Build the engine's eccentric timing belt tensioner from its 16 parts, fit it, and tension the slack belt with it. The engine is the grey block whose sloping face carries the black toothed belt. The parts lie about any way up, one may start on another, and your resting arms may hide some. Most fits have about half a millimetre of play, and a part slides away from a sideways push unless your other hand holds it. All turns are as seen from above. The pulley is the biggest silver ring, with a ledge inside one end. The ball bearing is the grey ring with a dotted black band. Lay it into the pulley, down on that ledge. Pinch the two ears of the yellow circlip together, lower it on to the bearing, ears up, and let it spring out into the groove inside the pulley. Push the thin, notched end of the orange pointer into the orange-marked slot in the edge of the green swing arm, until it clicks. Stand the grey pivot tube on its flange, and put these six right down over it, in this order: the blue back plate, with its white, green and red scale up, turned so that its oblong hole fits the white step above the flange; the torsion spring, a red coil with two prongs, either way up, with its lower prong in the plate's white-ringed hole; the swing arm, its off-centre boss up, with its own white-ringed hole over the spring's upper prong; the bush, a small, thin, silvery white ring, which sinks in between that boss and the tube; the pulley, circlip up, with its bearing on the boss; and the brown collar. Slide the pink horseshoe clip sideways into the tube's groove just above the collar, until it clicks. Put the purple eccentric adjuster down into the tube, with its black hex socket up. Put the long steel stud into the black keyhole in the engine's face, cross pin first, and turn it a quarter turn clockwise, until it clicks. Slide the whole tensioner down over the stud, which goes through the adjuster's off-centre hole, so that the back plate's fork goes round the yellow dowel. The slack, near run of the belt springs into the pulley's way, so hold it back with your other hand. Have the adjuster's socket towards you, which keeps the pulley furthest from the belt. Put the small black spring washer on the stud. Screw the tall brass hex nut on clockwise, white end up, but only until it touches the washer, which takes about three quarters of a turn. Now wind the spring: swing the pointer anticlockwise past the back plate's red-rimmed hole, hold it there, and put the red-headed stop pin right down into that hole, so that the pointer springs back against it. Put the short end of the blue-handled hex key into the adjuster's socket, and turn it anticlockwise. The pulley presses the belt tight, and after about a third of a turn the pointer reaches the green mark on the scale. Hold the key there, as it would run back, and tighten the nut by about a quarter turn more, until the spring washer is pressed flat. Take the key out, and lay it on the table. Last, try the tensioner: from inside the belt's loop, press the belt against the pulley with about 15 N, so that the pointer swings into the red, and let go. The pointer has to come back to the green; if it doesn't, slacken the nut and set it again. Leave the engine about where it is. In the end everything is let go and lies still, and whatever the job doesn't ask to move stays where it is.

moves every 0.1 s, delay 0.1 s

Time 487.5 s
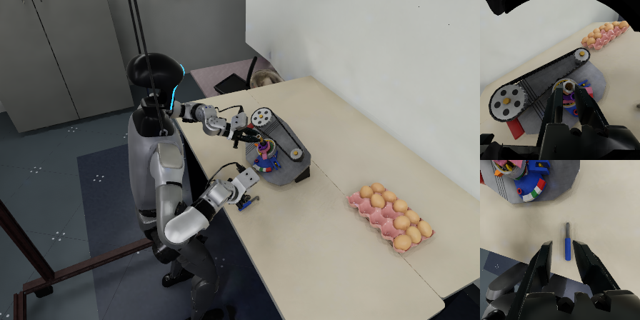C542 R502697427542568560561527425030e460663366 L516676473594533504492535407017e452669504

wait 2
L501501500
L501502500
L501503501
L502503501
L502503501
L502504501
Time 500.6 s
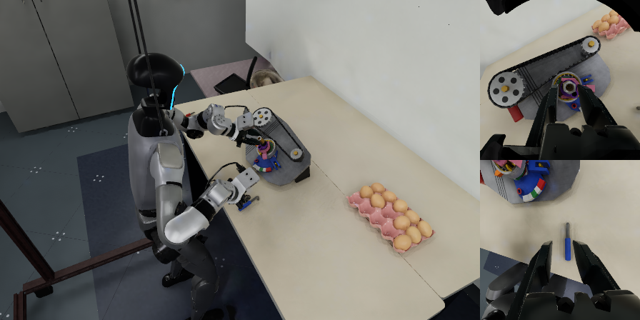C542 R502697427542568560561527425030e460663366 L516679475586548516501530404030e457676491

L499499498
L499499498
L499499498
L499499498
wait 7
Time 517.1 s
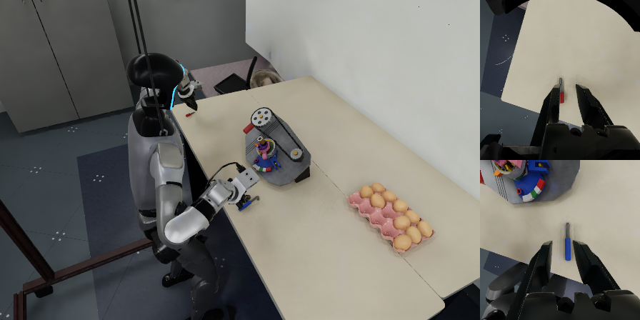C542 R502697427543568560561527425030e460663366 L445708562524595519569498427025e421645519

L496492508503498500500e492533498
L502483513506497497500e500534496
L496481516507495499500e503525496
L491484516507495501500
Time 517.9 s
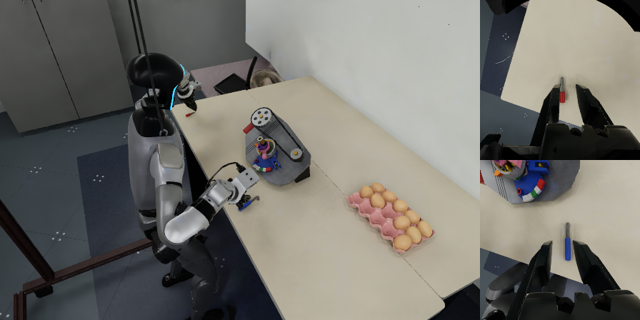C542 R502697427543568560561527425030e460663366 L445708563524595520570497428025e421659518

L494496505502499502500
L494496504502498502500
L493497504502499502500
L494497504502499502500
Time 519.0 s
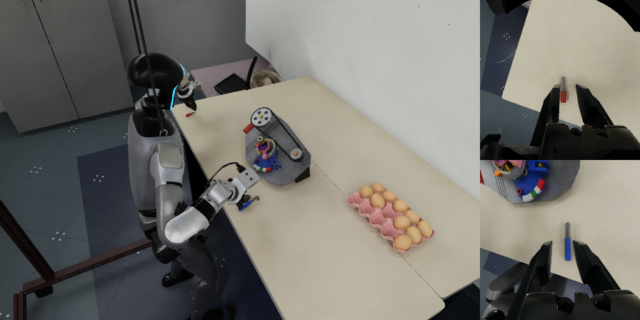C542 R502697427543568560561527425030e460663366 L444708563523595521571499429025e421659518

L492505509503496502500
L494502508503497502500
L495500506502498502500
L496499504
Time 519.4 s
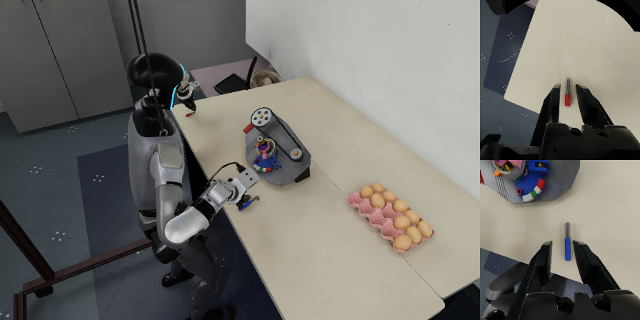C542 R502697427543568560561527425030e460663366 L443710565522595524573501431025e422660518

L495499503
L495499502
L496498502
L496498502
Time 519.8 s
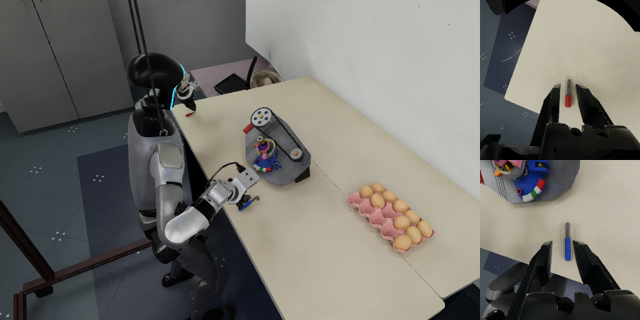C542 R502697427543568560561527425030e460663366 L443710565521595524573501432025e422659518

L497498502
L496498502
L496498502
L496498502
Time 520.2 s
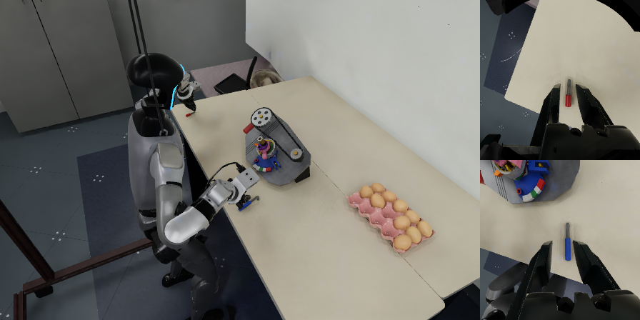C542 R502697427543568560561527425030e460663366 L443710565521595524573501432025e422660518

L497498503
L497498503
L497498502
L496499502
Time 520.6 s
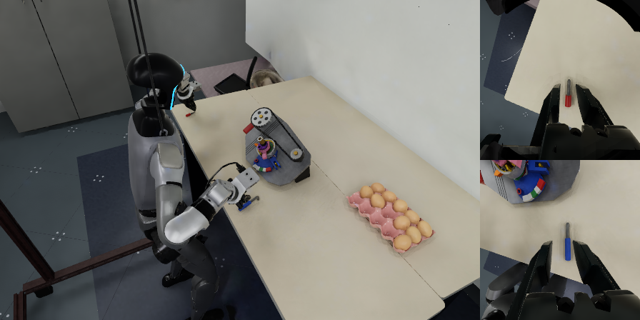C542 R502697427543568560561527425030e460663366 L443710565521595524573501432025e422660518

L496499502
L496498502
L496503502
L497508501
L497509502
L496508502
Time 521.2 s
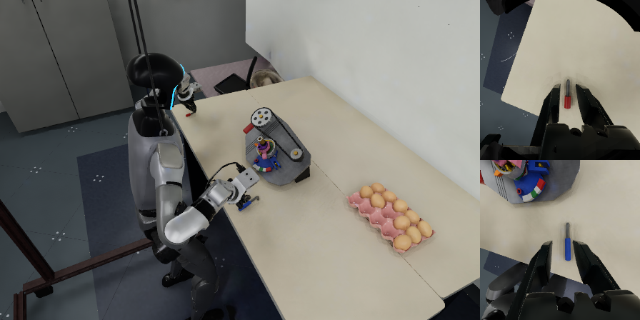C542 R502697427543568560561527425030e460663366 L443712565521595524573501431025e422660518

L495504503
L495501503
L495499503
L495499503
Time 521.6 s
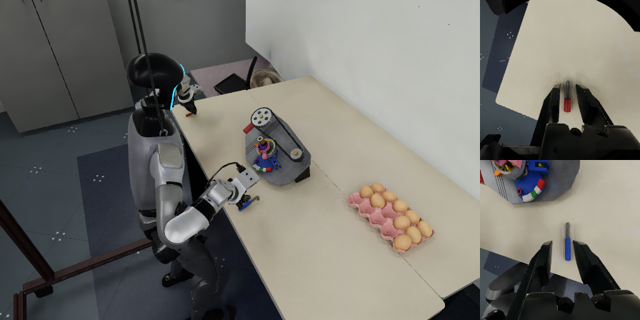C542 R502697427543568560561527425030e460663366 L443713564521595524573501431025e423662517

L495499503
L495499503
L495499503
L495499502
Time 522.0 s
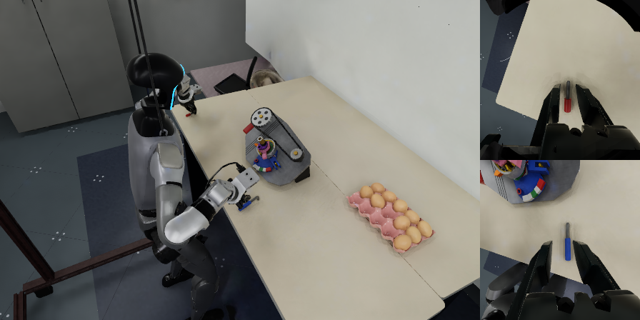C542 R502697427543568560561527425030e460663366 L443713565521595524573501432025e423661517

L495499502
L495499502
L496499502
L495499502
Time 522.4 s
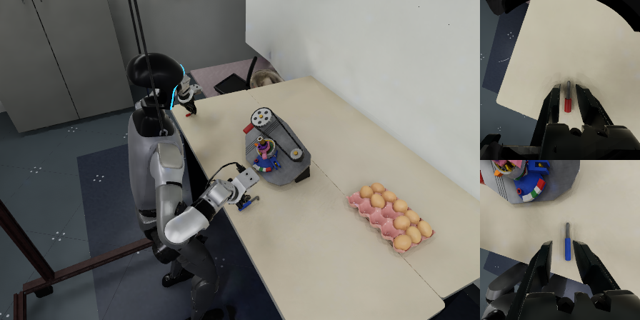C542 R502697427543568560561527425030e460663366 L443713565521595524573501432025e423662517

L495499502
L495499502
L495499502
L495499502501499501475
L496499502501499501475
L496499502501499501489
L496499502501499501495
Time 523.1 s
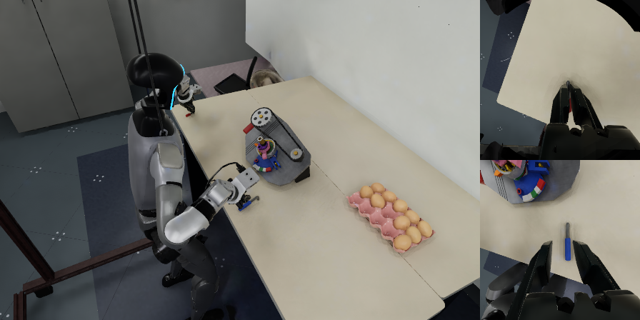C542 R502697427543568560561527425030e460663366 L443713565521595524573501432005e422662517

L497499502501499501495
L497499501501499501495
L497499501
L497499501
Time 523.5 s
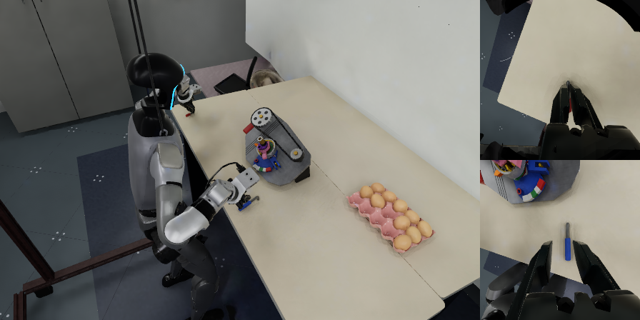C542 R502697427543568560561527425030e460663366 L443713565521595525574502432005e422662517

L497499501
L497499501
L497499501
L497499501
L497499501
L498499501
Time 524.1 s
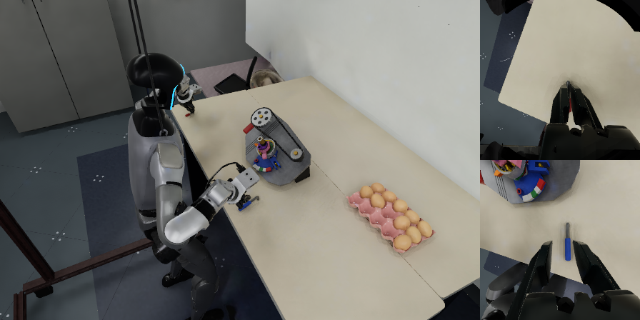C542 R502697427543568560561527425030e460663366 L442713565520595525574502432005e422662517

L498499501
L498499502
L498499501
L498500501
L498499501
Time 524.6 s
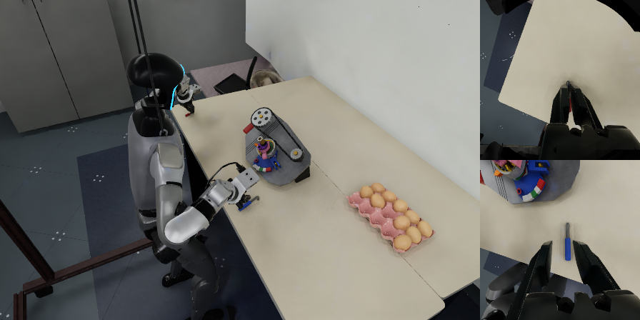C542 R502697427543568560561527425030e460663366 L442713565520595525574502433005e422662517

L498491501
L498484501
L499478501
L499477501
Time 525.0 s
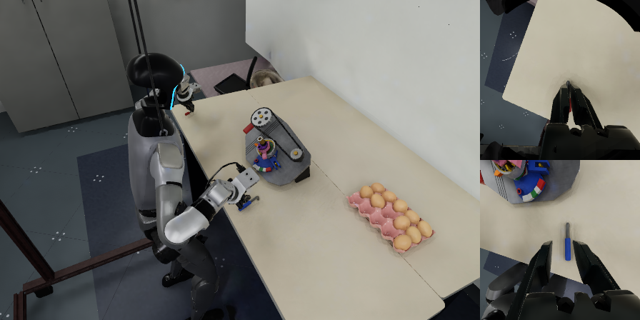C542 R502697427543568560561527425030e460663366 L442710565520595525574503433005e422660518

L500485501
L499493501
L499497501
L498497501
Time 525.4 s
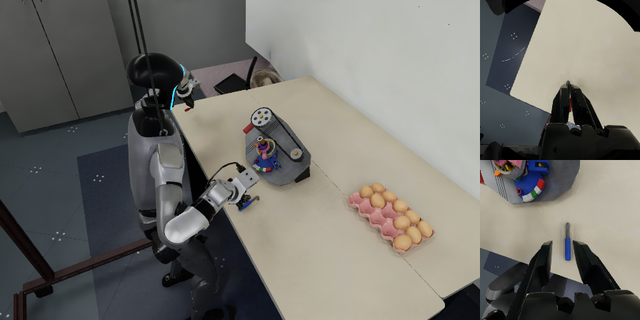C542 R502697427543568560561527425030e460663366 L443707565520595525574502432005e421659518

L498497501
L498497502
L498497502
L498497502
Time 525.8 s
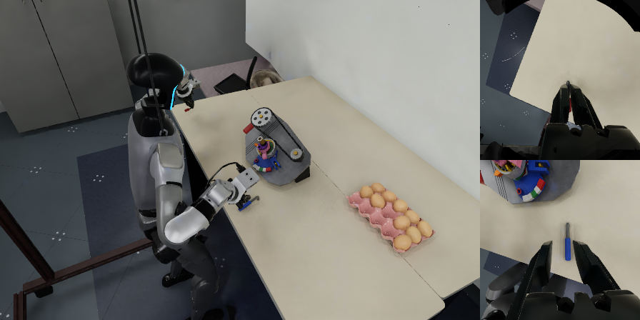C542 R502697427543568560561527425030e460663366 L443707565520595525574502432005e421659518

L498497502
L498497503
L498497503
L498498502
L498498501
L498498502
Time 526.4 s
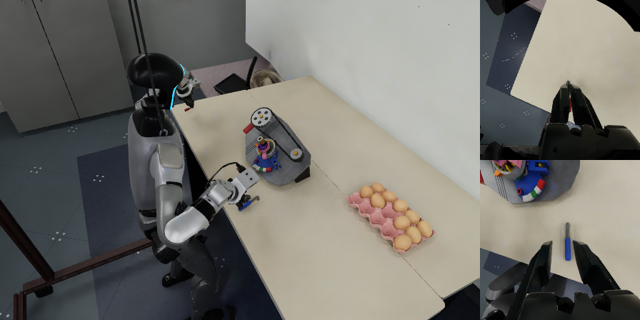C542 R502697427543568560561527425030e460663366 L442706565520595525574502433005e421659518

L499498502
L499498502
L499498501
L499498501
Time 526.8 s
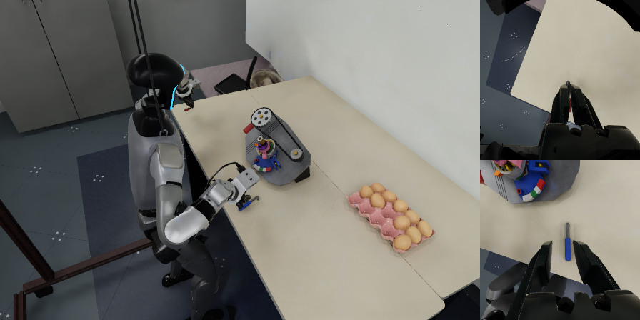C542 R502697427543568560561527425030e460663366 L442706565520595525574502433005e421659518

L499498501
L499498502
L499498502
R501496504499499493495 L505495494499502495495
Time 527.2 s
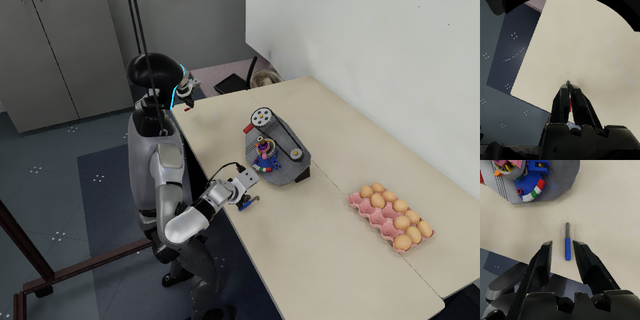C542 R502697427543568560561527425030e459664366 L443706565520595525574502433005e420659518

R502492508499498487495 L511491487497504490495
R503485514498495477500 L525483476495507480495
R505481518498494470500 L536478468493509473495
R505478521497493466500 L541475463492510468495
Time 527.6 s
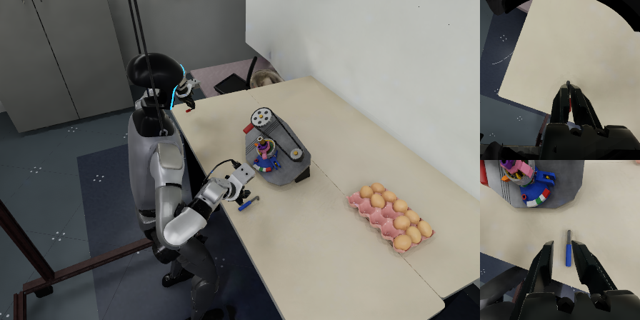C542 R503693431554558561568512428026e460664366 L448704557537591517568485428005e416662516

R505478521497493464500 L542472462492511467495
R503477523497492464500 L540471462493511467495
R501476525500492466500e526489505 L539470461493511468495
R499477524501493467500 L538471461493510468495
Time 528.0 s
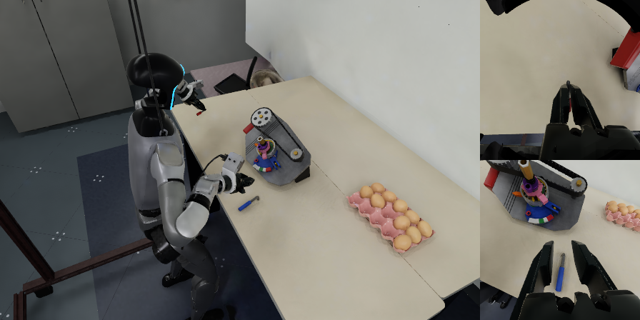C542 R506686437568537563572479434026e464661367 L461697545567574504550458425005e413668513

R498481521499493467500 L537472461492510468495e500520487
R499482521497493466500 L536471458492511469495e501520485
R501481520495493465500 L536469455492512468495
R499483520495493465500 L534467447492513470495
